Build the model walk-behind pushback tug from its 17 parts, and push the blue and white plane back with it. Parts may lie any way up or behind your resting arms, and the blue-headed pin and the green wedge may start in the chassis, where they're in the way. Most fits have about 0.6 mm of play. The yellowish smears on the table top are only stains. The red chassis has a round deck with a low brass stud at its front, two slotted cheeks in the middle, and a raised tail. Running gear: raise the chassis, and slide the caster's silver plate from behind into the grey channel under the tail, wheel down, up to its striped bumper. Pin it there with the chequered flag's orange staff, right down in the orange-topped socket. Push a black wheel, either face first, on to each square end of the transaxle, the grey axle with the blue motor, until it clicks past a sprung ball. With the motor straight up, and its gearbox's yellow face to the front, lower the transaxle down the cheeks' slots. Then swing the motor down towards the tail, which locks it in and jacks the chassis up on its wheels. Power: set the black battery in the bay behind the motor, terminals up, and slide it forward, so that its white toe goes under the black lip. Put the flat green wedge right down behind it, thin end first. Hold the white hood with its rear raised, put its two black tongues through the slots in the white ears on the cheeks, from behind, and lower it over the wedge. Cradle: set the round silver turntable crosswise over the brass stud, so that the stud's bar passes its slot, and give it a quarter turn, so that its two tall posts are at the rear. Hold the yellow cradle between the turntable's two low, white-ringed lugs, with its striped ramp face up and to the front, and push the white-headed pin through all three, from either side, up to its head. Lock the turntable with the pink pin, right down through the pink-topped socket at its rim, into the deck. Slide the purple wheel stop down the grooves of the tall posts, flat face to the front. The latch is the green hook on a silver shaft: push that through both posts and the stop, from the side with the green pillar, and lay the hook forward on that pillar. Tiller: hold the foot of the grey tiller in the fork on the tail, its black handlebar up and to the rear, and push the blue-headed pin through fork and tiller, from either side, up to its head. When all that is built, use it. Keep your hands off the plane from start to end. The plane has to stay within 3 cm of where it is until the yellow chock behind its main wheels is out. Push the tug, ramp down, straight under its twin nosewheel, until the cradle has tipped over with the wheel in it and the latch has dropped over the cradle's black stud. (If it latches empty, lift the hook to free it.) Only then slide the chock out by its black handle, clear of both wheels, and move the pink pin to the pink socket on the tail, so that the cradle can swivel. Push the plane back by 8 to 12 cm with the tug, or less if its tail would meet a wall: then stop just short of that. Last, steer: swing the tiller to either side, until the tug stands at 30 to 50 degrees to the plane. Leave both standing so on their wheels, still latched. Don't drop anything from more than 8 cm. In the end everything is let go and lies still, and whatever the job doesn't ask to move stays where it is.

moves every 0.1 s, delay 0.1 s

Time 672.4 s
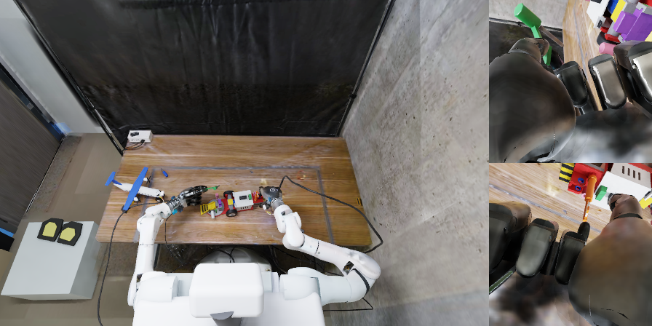C556 R527793387483597515489513401037e613750296 L456800406596474512515582556003e405786283

R526521491494508492500
R525523490494507492500
R527523492495508492500
R528525491494508492500e495512498
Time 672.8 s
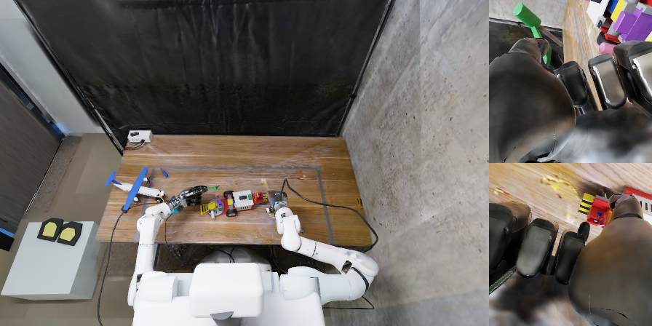C556 R538801384495599509479508402037e613752297 L456800406596474512515582556003e405786283

R516516494496505495500e494513495
R515518494496505496500
R520523492495506494500
R526529491494508493500
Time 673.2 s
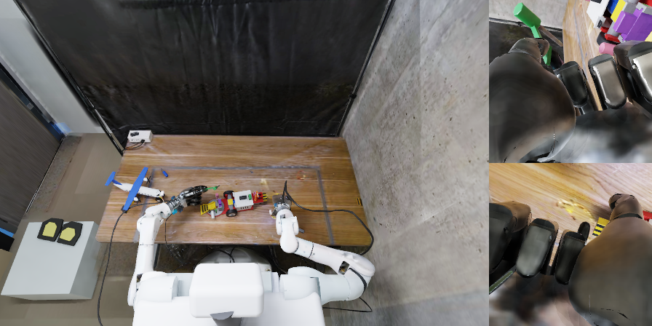C556 R546808382505600504472505404037e611755297 L456800406596474512515582556003e405786283

R515518495496505496500e495511495
R514519495497504496500e494513493
R519525493496506495500
R523534489494507494500
